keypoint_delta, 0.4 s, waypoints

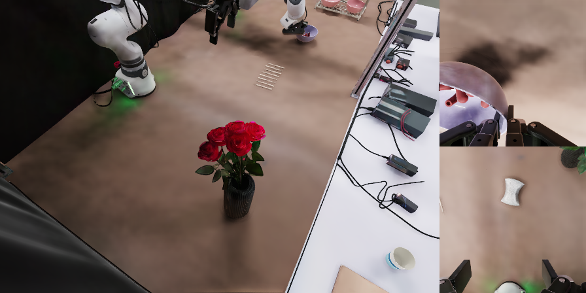R 6 387 656, -9 99 9, -53 3 -85, 87. L 473 816 1428, 30 79 53, -94 14 32, 9. Camera 869, 0 83 56, 100 0 0

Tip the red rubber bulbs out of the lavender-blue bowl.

L490450499496515477479518484
